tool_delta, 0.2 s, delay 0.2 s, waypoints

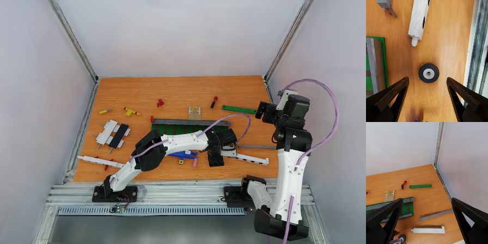R 359 609 435, 19 54 82, 97 1 -23, 92. L 171 899 339, 27 96 2, 0 2 -100, 72. Camera 944, 0 85 52, 100 0 0

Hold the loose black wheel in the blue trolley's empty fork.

R499500500501499500500 L499502520500501501499
